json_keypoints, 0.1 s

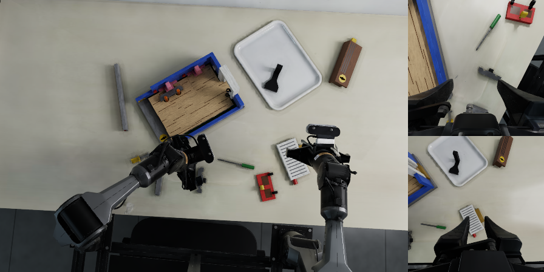R 281 -319 156, 40 0 -92, -2 -100 -1, 34. L 216 17 76, 2 -24 -97, -91 -40 8, 97. Camera 127 -26 1315, 14 1 -99, 7 -100 0
{"right": {"points": [232.6, -318.2, 265.7, 281.4, -291.9, 156.0, 280.1, -345.5, 155.7]}, "left": {"points": [213.0, 45.9, 192.8, 162.4, -6.8, 81.0, 269.0, 40.3, 71.8]}}

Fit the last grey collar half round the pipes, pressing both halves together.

{"right": {"points": [232.9, -317.9, 265.9, 281.5, -291.4, 156.1, 280.3, -345.6, 155.8]}, "left": {"points": [184.5, 47.7, 183.6, 124.9, -1.9, 74.7, 242.1, 9.5, 69.1]}}
